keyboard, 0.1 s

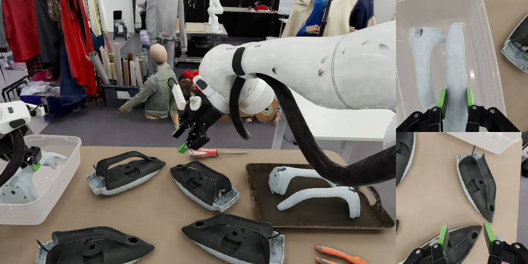R -39 440 676, -60 80 2, -31 -26 91, 60. L -458 493 614, 6 92 40, 99 0 -14, 34. Camera 625, 2 51 86, 100 -4 0

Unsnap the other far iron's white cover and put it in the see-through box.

R> x1 L> f10 x34
